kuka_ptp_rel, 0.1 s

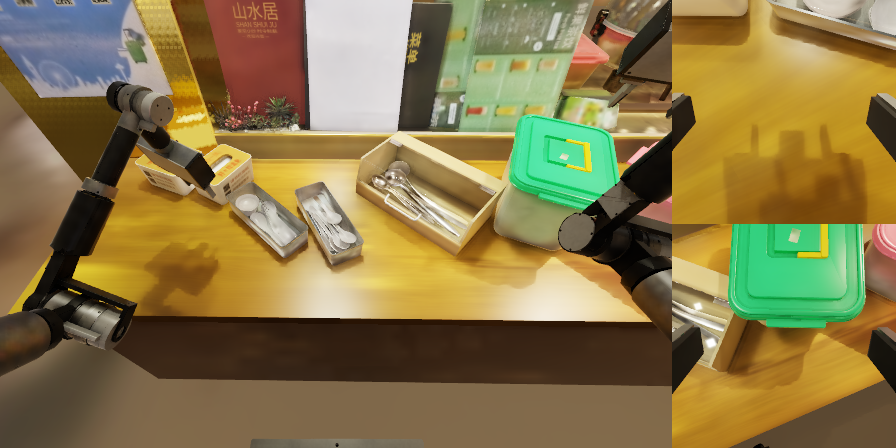R joints 166 -89 -75 -102 -35 139 -20, 602 -472 475, 48 -21 -85, -41 -91 0, 70. L joints -130 -87 112 -86 -15 107 5, 735 346 178, 27 -4 -96, -48 -87 -10, 70. Torso joints 555. Base. Head 0 50. Camera 146 -1 734, 64 0 -76, 0 -100 0

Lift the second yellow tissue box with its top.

R: GRIP(70.2)
L: GRIP(70.3)
SET_base({forward 5.1, left -0.1, turn_left 0.00})
